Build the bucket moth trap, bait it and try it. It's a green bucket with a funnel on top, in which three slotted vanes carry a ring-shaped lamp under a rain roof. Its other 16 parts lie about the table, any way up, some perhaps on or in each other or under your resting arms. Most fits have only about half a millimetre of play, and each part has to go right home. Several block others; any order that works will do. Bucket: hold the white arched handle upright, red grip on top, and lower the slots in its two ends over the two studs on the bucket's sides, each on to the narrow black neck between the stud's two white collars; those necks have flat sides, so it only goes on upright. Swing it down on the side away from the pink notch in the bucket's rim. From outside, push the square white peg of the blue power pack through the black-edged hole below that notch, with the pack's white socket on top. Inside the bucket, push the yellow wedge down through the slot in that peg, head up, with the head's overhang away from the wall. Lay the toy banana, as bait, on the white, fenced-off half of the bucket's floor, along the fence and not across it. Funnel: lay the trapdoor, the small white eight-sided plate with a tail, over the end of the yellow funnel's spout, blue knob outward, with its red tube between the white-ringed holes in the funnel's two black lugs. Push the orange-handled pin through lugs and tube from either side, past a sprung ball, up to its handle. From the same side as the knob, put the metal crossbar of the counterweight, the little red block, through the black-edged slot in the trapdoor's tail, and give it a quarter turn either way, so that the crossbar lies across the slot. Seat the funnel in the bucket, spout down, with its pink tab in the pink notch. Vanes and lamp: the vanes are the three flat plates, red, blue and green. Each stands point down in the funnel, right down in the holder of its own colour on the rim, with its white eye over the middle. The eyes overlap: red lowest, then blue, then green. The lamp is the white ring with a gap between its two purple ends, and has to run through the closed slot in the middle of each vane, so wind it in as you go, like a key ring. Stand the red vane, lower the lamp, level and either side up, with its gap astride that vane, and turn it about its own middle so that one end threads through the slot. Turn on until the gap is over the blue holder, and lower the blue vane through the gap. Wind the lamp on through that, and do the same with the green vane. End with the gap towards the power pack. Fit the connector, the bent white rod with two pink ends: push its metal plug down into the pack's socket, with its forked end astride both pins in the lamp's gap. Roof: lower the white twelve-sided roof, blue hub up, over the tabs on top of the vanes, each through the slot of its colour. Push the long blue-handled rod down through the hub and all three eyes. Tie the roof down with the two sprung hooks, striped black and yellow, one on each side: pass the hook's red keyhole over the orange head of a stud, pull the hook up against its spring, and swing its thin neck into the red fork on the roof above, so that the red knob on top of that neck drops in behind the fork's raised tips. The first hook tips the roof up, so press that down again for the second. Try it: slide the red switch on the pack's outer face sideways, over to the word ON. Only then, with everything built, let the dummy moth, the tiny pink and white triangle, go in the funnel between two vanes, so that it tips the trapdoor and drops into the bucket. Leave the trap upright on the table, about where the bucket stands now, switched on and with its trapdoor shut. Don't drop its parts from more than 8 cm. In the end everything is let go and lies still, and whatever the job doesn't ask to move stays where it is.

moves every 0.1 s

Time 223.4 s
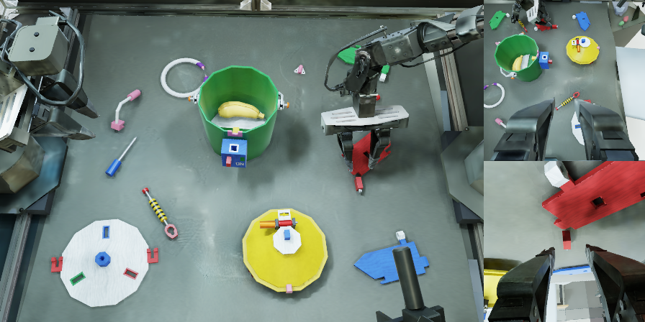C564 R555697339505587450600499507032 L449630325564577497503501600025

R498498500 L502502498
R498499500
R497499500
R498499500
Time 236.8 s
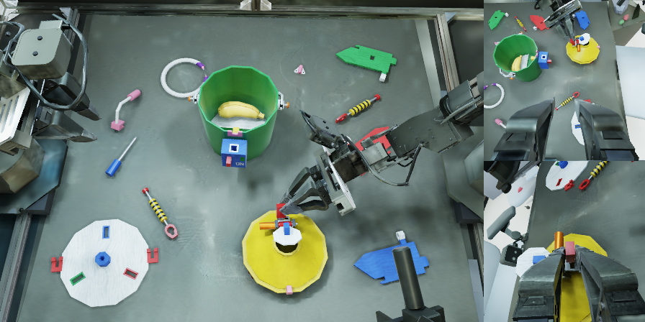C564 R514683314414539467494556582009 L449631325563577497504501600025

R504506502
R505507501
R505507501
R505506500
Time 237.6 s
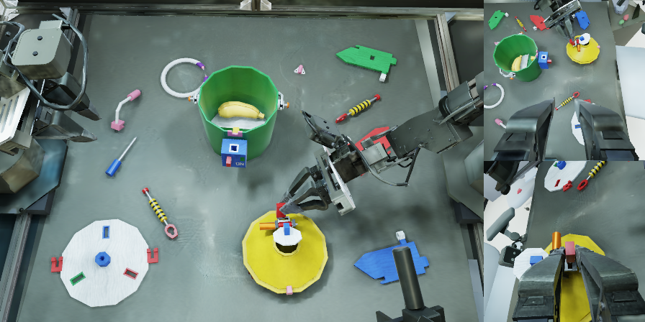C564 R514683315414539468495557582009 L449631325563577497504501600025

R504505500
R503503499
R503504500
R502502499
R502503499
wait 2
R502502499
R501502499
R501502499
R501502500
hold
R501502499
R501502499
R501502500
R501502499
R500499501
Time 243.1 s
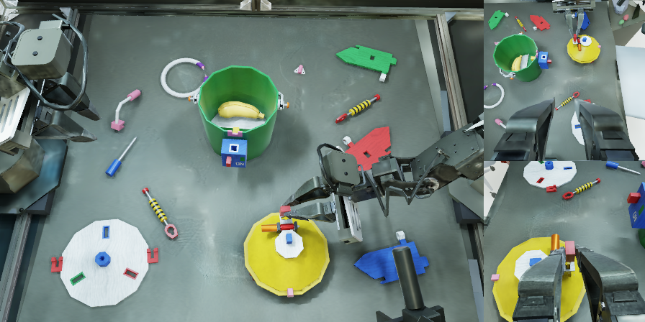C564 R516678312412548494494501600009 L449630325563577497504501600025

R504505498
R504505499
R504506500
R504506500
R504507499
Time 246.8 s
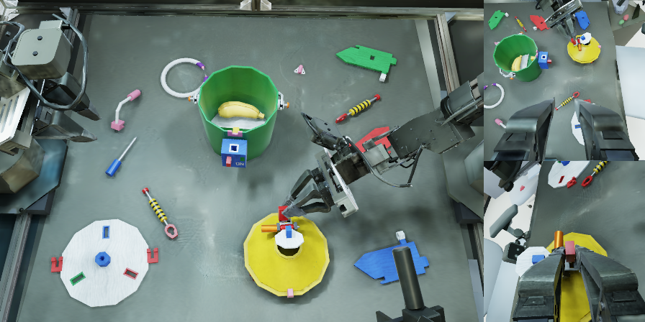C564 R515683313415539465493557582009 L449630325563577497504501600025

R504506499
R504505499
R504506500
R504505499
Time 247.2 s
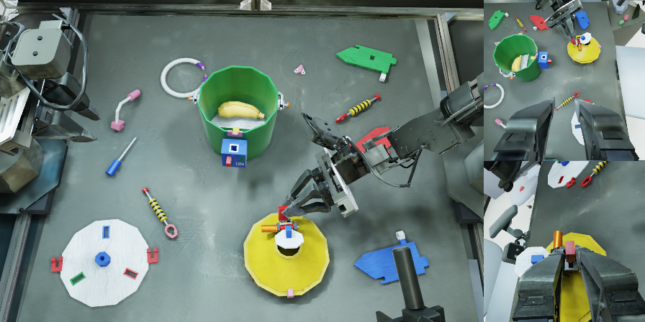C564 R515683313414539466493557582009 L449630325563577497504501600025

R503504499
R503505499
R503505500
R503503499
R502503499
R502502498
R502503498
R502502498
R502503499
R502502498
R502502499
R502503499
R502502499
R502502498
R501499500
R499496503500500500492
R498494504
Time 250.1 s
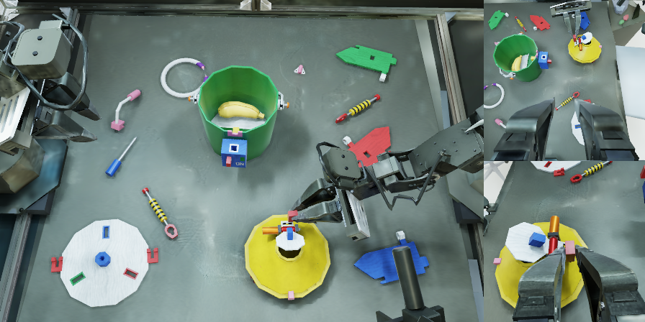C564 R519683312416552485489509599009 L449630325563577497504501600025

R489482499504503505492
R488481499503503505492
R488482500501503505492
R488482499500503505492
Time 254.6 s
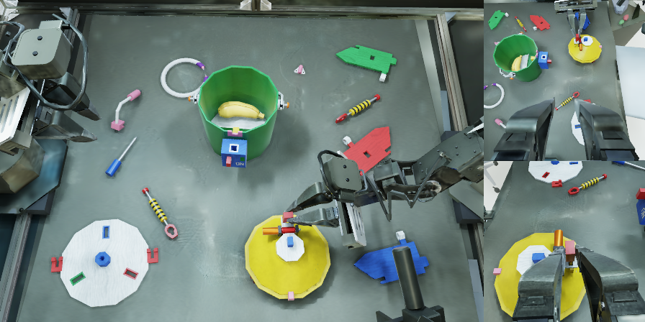C564 R517679310413549492491501600009 L449630325563577497504501600025

R501505503
R500506504
R500505504
R501503504
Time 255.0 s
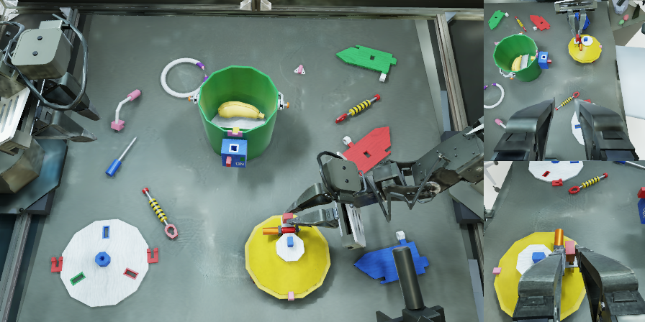C564 R517680310414550492491501600009 L449630325563577497504501600025

R503502503
R502502502
R502502502
R501503502
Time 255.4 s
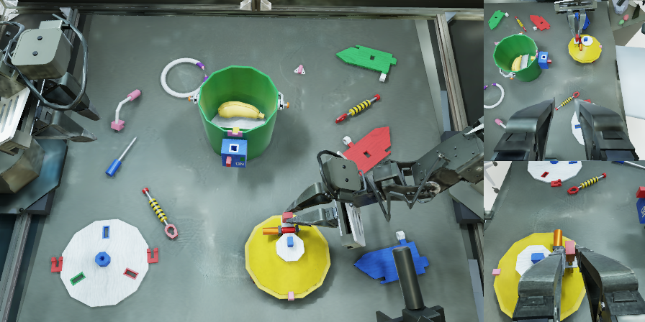C564 R517680310413550492492502600009 L449630325563577497504501600025

R500502502
R501503501
R502504501
R501504502495501499492
R501506504489501498492
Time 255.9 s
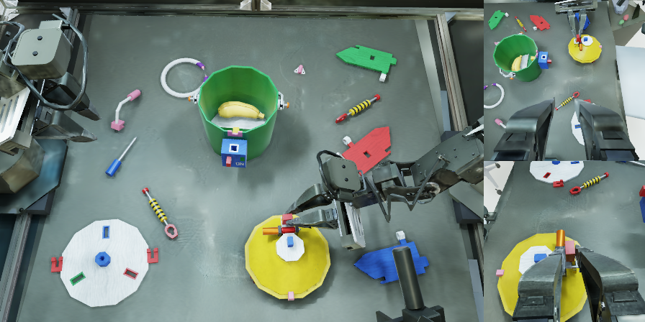C564 R516680309413549490492507599009 L449630325563577497504501600025

R502507505486501498492
R503509509487500497492
R503509507488499497492
R503509507488499497492
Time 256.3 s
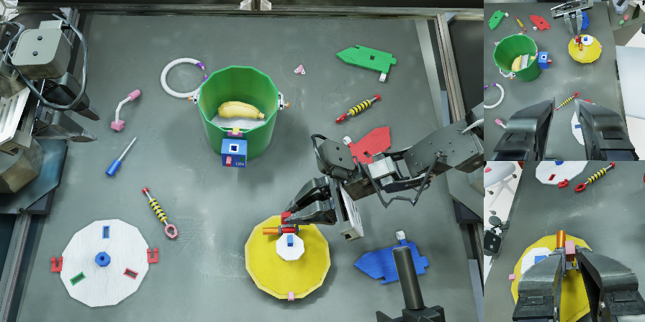C564 R516680310414548482493524597009 L449630325563577497504501600025

R502507506487500498492
R504508505487499498492
R504509505487499498492
R504510505487499498492
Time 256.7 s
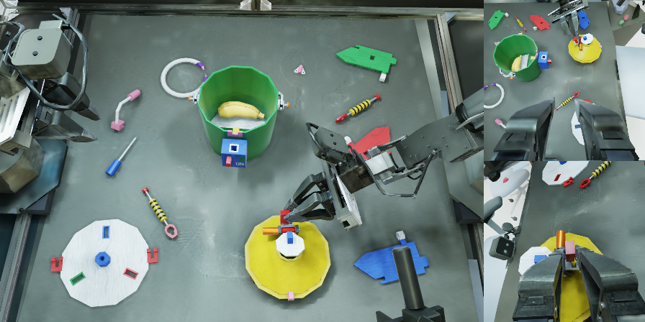C564 R516682311415544472494544590009 L449630325563577497504501600025

R504509504486499498492
R504508504486500498492
R504508503492500498492
R504506502497500499492
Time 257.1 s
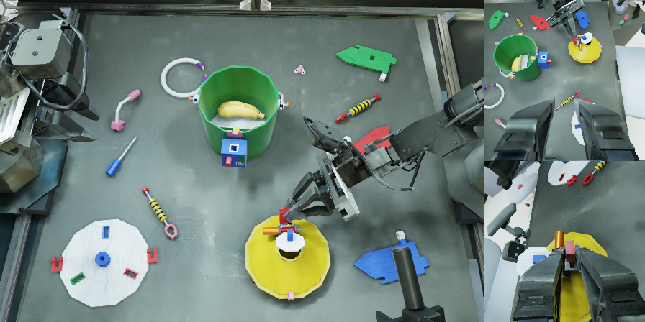C564 R516683312415540466494556583009 L449630325563577497504501600025

R505507500
R504507501
R505507500
R506508500
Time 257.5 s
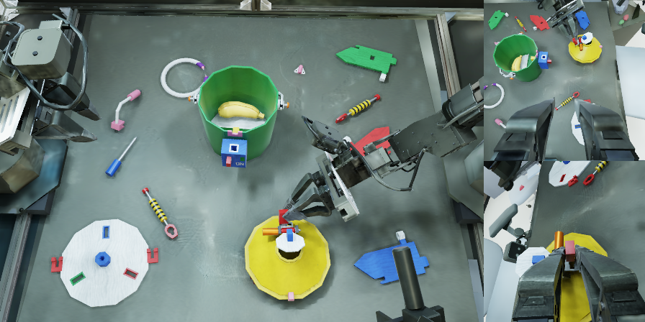C564 R515683312414539466494557582009 L449630325563577497504501600025

R506507499
R506507499
R506506498
R506506499
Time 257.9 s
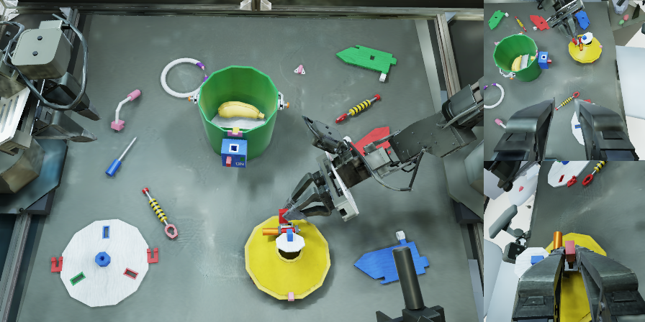C564 R515683312414539466494557582009 L449630325563577497504501600025

R505505498
R505505498
R504504498
R504505498
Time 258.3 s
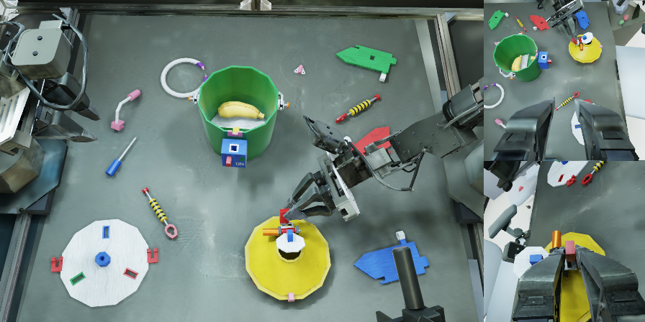C564 R516683312414539467494557582009 L449630325563577497504501600025

R502503498
R502503498
R502503499
R502502499
R502502498
R502502499
R502503498
R502502498
R501502499
R502502499
R502502499
R501502499
R501502499
R501502499
R500499501
R499497502
R498495505499501500492
R496493507499502501492
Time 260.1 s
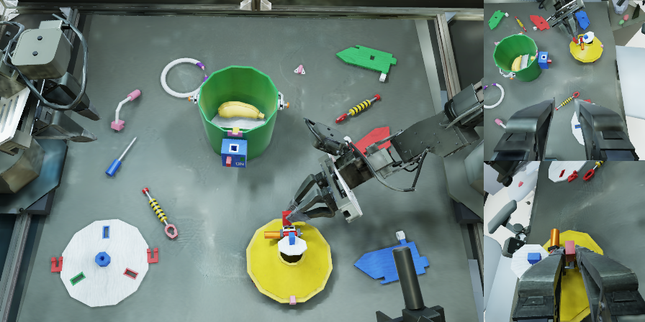C564 R517684311416541465493556582009 L449630325563577497504501600025

R496490506505502502492
R497488504512502503492
R497486502516501503492
R496482499516501503492
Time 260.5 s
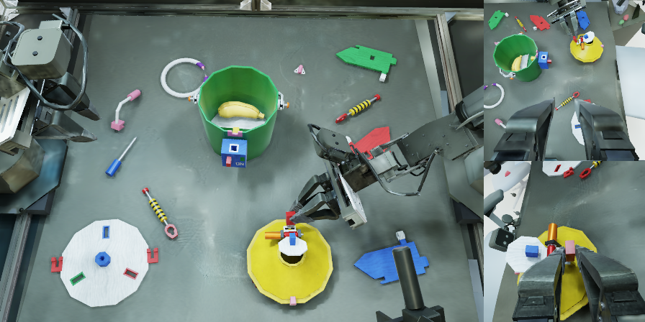C564 R519684311416546470492544590009 L449630325563577497504501600025

R494484501514503503492
R491483500511503505492
R489483500509504505492
R489483500509504505492
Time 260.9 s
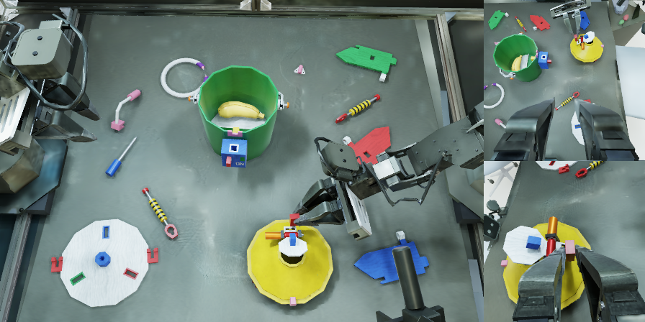C564 R520684310417552479491524597009 L449630325563577497504501600025

R488482500509504505492
R488481499509504506492
R488482501507504505492
R487482501504504505492
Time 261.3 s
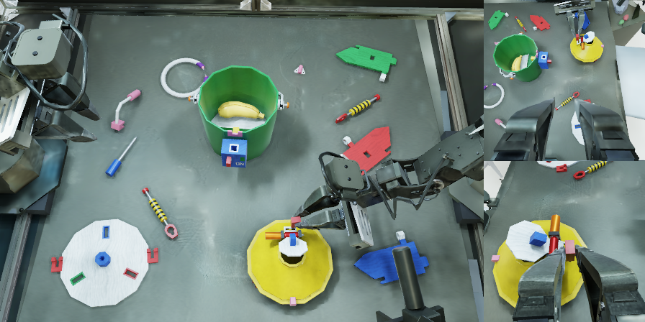C564 R521683309417554488489506599009 L449630325563577497504501600025

R487482502502505505492
R487482502501504505492
R487482502499504506492
R487483503498504506492
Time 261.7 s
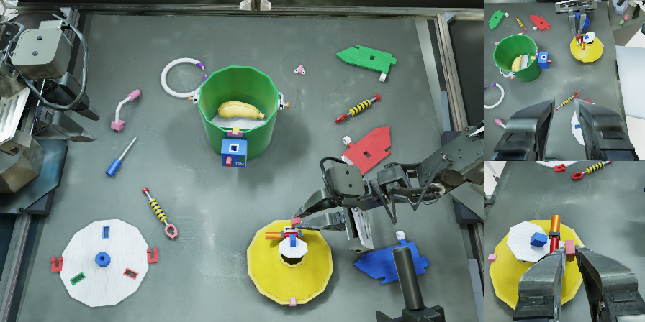C564 R520683309416554491490502599009 L449630325563577497504501600025

R487483502498504505492
R488484503498503505492
R487484503497504505492
R490487504498503504492
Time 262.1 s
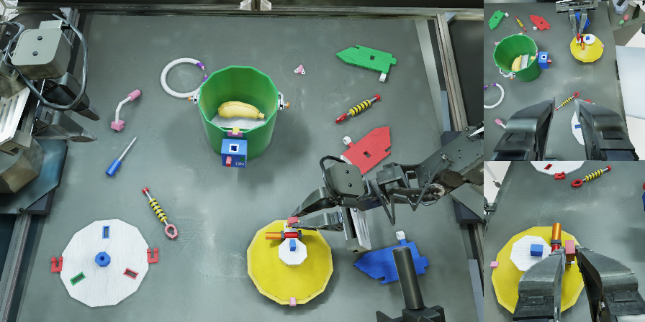C564 R519680308415552491491502600009 L449630325563577497504501600025

R494492504499502502492
R496495503
R498498502
R499499501
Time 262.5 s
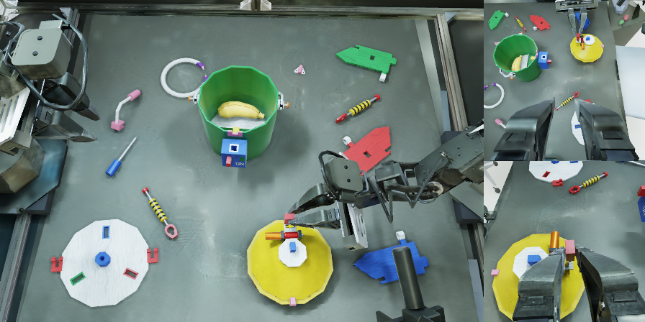C564 R517679309414550492493503600009 L449630325563577497504501600025

hold
hold
hold
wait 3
R501500499
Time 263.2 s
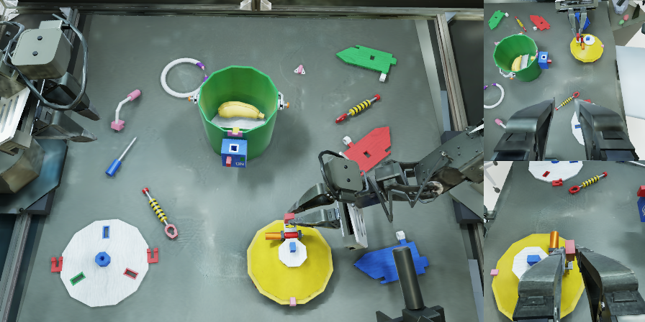C564 R517679309414550492493503600009 L449630325563577497504501600025

R502501497
R502501496500501500492
R502500496
R503500495
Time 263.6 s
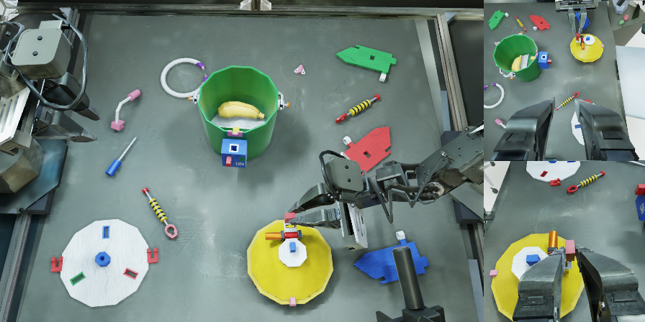C564 R518679309414550494494503600009 L449630325563577497504501600025

R502501495
R502502496
R502501496
R502502496
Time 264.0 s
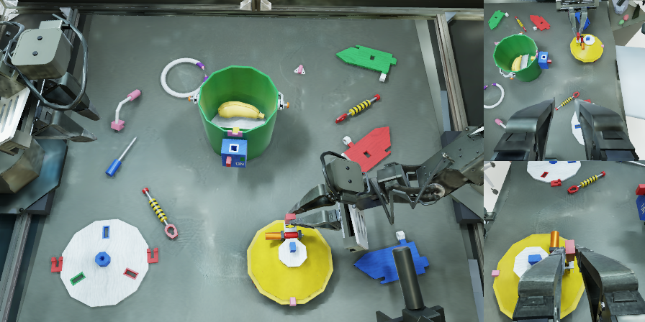C564 R518679309414550494495503600009 L449630325563577497504501600025

R502502497
R502502497
R502502497
R501501499
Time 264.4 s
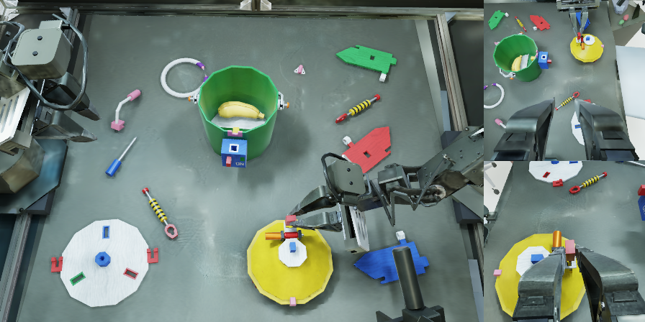C564 R518678308414550493494503600009 L449630325563577497504501600025

R501502500
R501502501
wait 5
R501502500
R502503500
R502503499
hold
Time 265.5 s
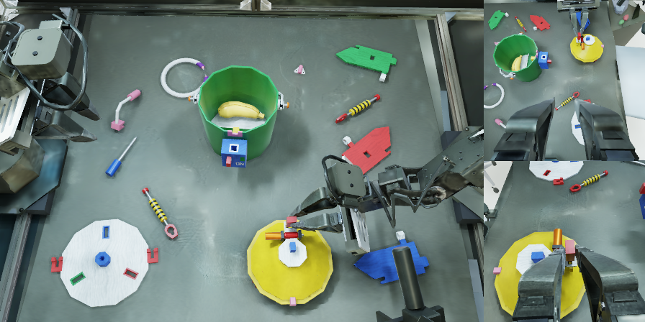C564 R518679308414550493493502600009 L449630325563577497504501600025

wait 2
R500500500
R500501500
R501502501
R500502500
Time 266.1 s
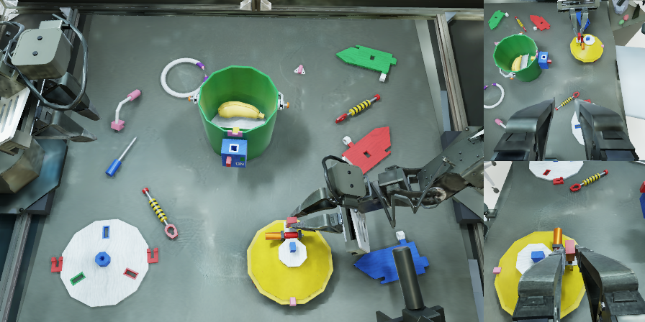C564 R518680308414550493494502600009 L449630325563577497504501600025

R500502499
R500503499
R499501500
R498501501
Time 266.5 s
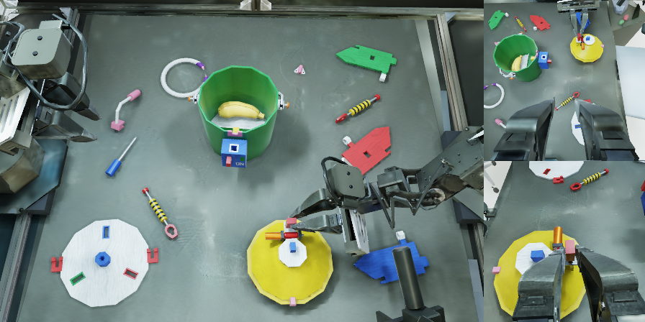C564 R518680308414550493494502600009 L449630325563577497504501600025

R500500500
R502500501
R501500501
R501499498
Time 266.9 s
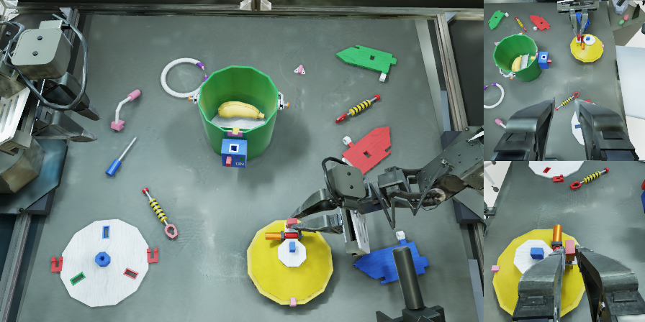C564 R519681308414550493494502600009 L449630325563577497504501600025

R499499499
R497499499
R497499501
R498499502
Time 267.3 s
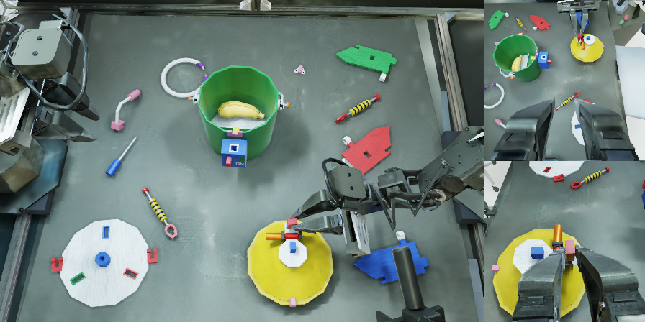C564 R519681307414550493493502600009 L449630325563577497504501600025

R498500503494501500492
R498501504488501499492
R499503506486501499492
R499504507487500499492
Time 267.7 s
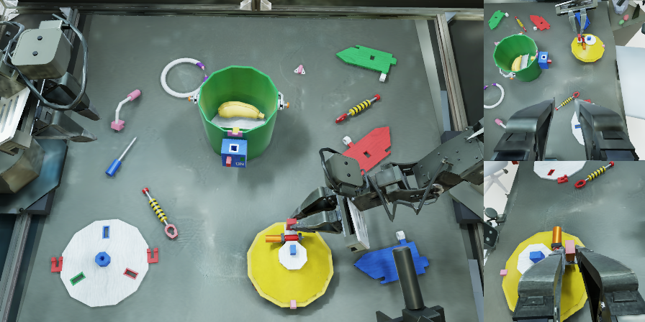C564 R518681307414549487495516599009 L449630325563577497504501600025

R500504506487500499492
R499504506487500499492
R499504506487500499492
R499503505487499500492
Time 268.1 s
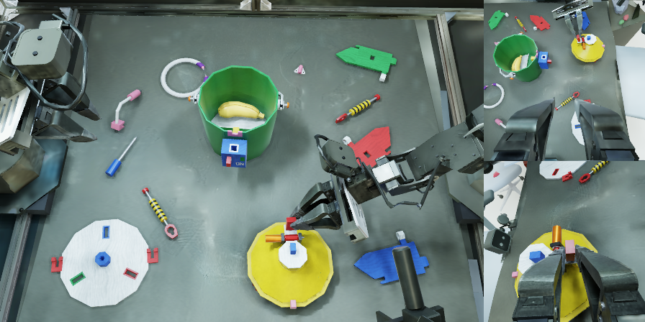C564 R519682308415547477495537593009 L449630325563577497504501600025

R499503505487499500492
R500505505486500500492
R499504505486500500492
R499504505486500500492
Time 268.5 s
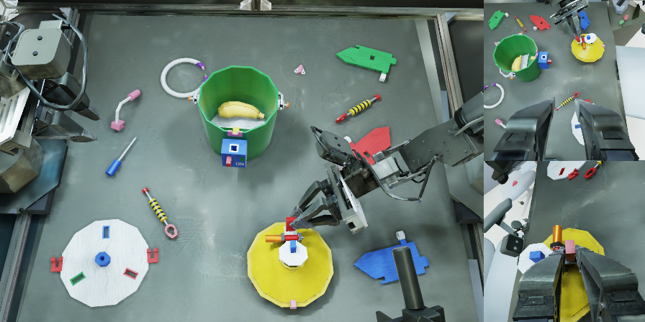C564 R518684309415542468495554584009 L449630325563577497504501600025

R499503504492500500492
R500503503
R501503503
R500502503
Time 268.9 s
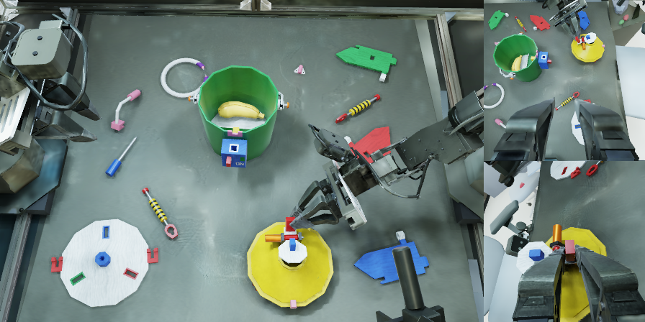C564 R518684309415540466494558581009 L449630325563577497504501600025

R500503503
R500503502
R500502502
R500501502
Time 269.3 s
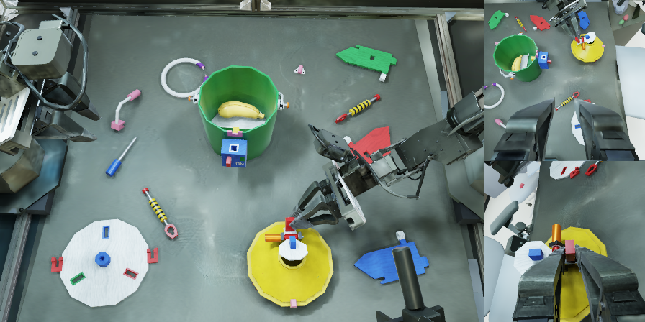C564 R518685309415540466495558581009 L449630325563577497504501600025

R500501502
hold
R500501502
hold
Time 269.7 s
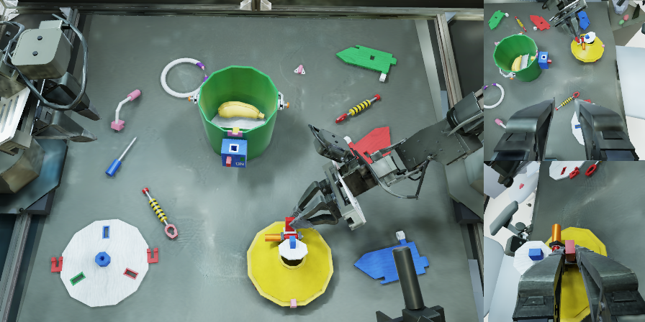C564 R518685309415540466495558581009 L449630325563577497504501600025

hold
hold
hold
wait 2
R500499500504500500492
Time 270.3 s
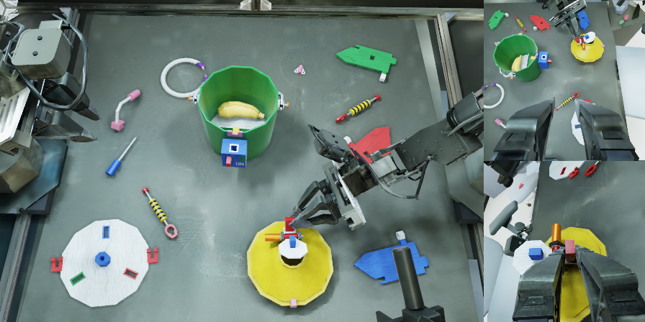C564 R518685309415540467495557582009 L449630325563577497504501600025

R499497499508499501492
R500497498506505497492
R499498498503512493492
R499498497501516491492
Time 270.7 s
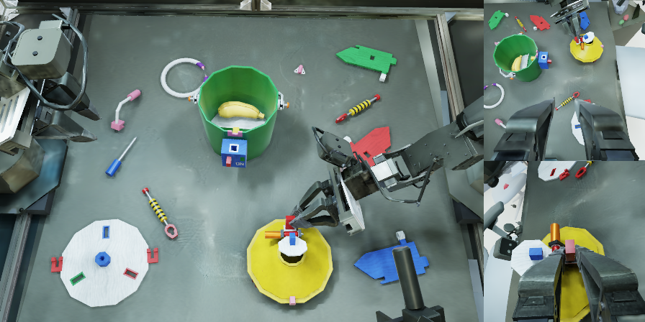C564 R518685309414546477504550586009 L449630325563577497504501600025

R499498497500517490492
R499498497500518490492
R499499497499519489492
R499498496497520489492
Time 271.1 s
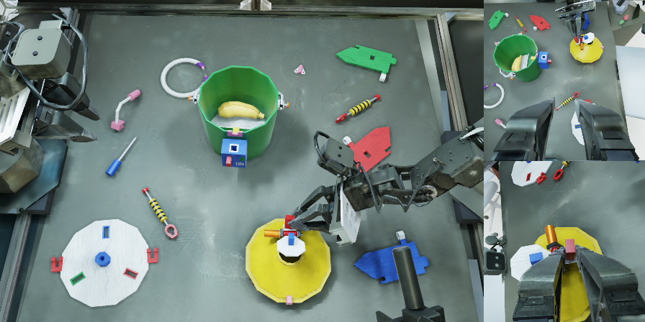C564 R518685309417556497526544586009 L449630325563577497504501600025

R500499496497520489492
R500499496496521489492
R499499497496522490492
R499499496497521490492
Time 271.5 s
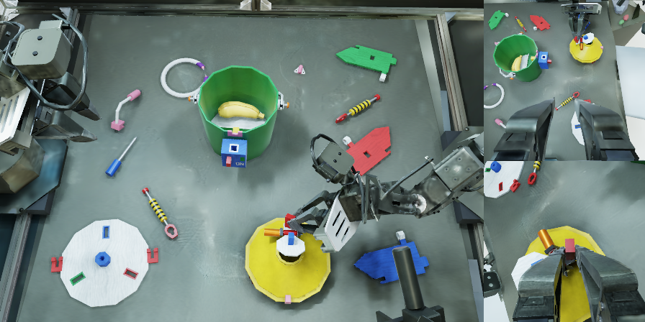C564 R519685310425565513549541577009 L449630325563577497504501600025

R499499496498520490492
R498499496498513494492
R498498496498507498492
R498498496
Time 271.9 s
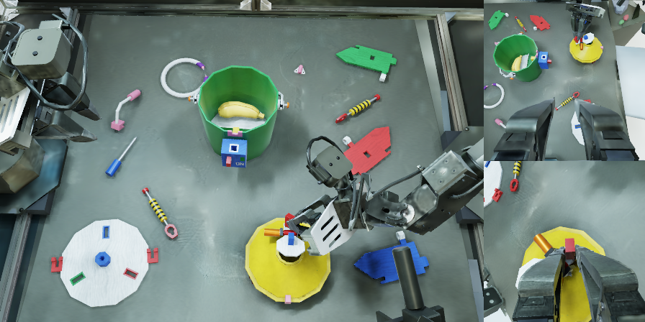C564 R519685310435572525565536567009 L449630325563577497504501600025

R498498496
R498498496
R498499496
R497498497
R498499496
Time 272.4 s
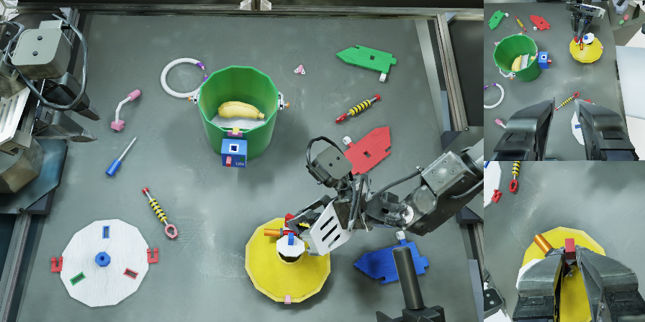C564 R519685310435572525566536566009 L449630325563577497504501600025

R498498496
R499499497
R500499497
R500499498
R499499498
R499498498
hold
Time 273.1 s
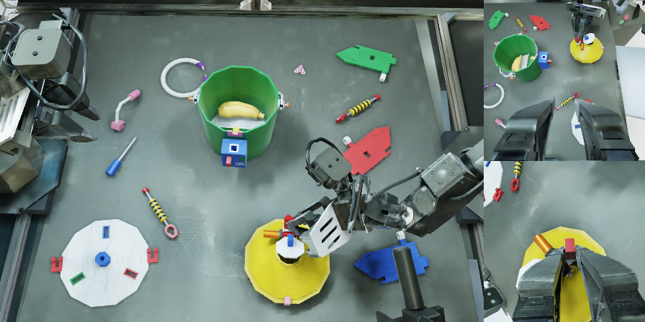C564 R518685309435572525565537567009 L449630325563577497504501600025

hold
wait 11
R500500501500500500516
R500499501499500500516
R500500501500500500512
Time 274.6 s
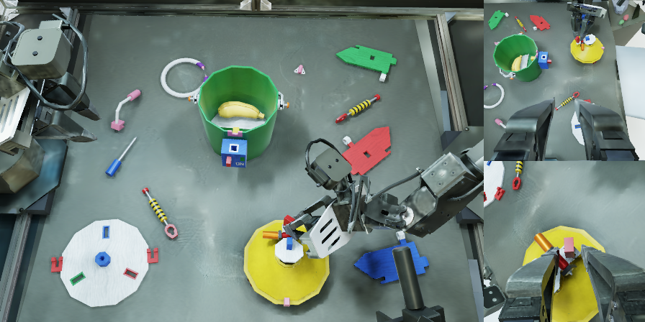C564 R518685308434572524565537567023 L449630325563577497504501600025

hold
R500499502
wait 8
R500502502496499497500
R500501501493498495500
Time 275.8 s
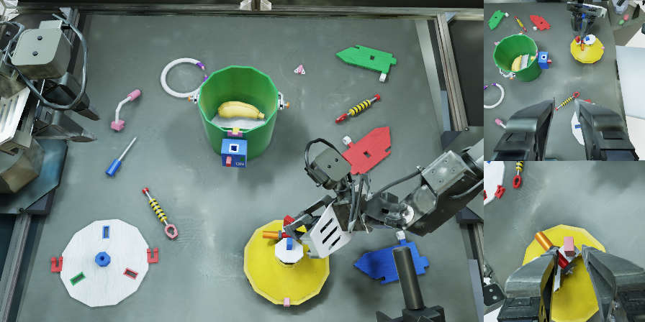C564 R518684308435573522564537567024 L449630325563577497504501600025

R499501503490498494500
R498500502489499495500
R497500501489499495500
R497499500489498495500
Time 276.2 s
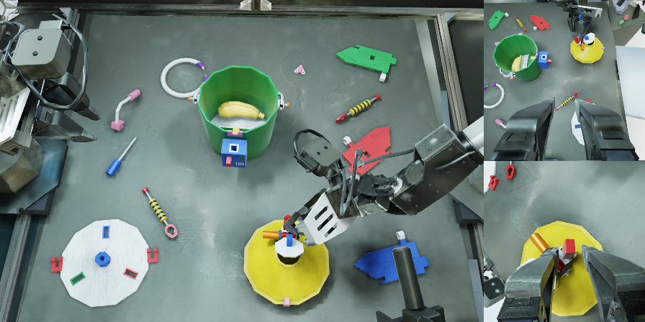C564 R519685310440579513565539565024 L449630325563577497504501600025

R497499499488498495500
R496497499487499495500
R495497498489500496500
R495496498491501497500
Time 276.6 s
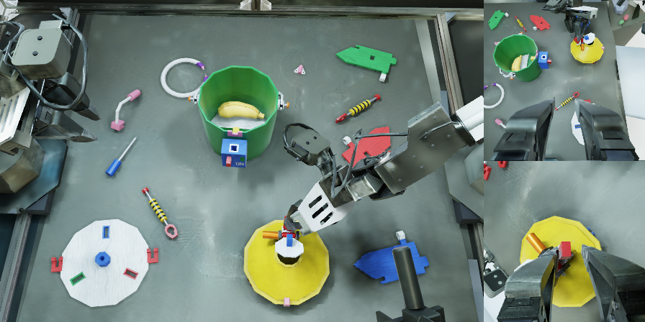C564 R519686310446584502566541563024 L449630325563577497504501600025

R495497497493500498500
R495496497494500499500
R494496498495500500500
R495496499496501501500
